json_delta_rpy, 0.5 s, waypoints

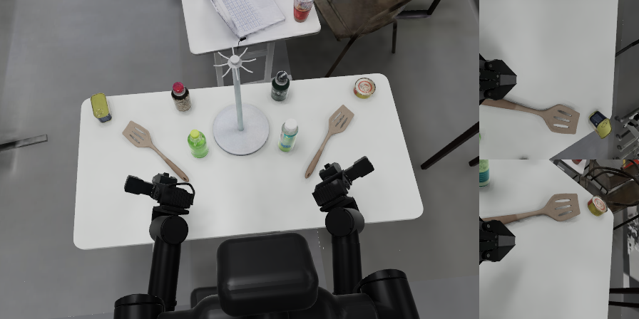R 441 -307 89, 58 -34 -74, -77 -52 -36, 0. L 452 289 85, 52 38 -76, 84 -39 38, 0. Camera 57 33 1269, 35 -2 -94, -9 -100 -1

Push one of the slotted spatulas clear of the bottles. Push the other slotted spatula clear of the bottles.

{"right": {"position": {"x": 16.2, "y": -6.6, "z": -7.8}, "rotation": {"roll": 9.3, "pitch": 11.9, "yaw": -12.3}}, "left": {"position": {"x": 14.8, "y": 9.4, "z": -5.7}, "rotation": {"roll": -9.7, "pitch": 11.0, "yaw": 11.5}}}
